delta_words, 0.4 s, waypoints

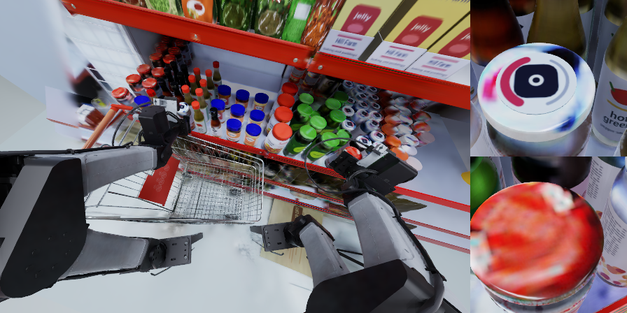R 454 430 202, 56 53 64, 75 1 -66, 84. L -199 431 392, 2 38 93, 100 1 -2, 65. Camera 555, 5 89 45, 100 -6 0

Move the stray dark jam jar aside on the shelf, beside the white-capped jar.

R right 31 down 15 away 40 tipaway 1 ccw 1 tipright 1 open 1 L left 1 down 5 away 45 tipaway 1 open 1
